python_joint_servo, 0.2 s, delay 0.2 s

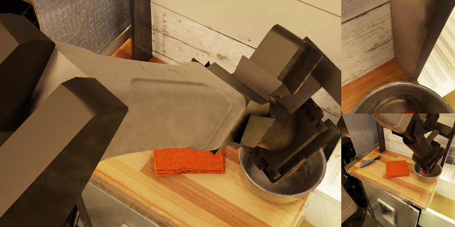R joints -12 88 45 -8 10 12, 337 -95 35, 57 -31 -76, -48 -88 0, 35. Camera -26 -159 605, 49 33 -81, 55 -83 0
arm.servo_j([-0.215, 1.528, 0.785, -0.145, 0.181, 0.215])
arm.gripper.move(0.035)

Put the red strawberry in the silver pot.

arm.servo_j([-0.218, 1.531, 0.762, -0.111, 0.195, 0.224])
arm.gripper.move(0.000)
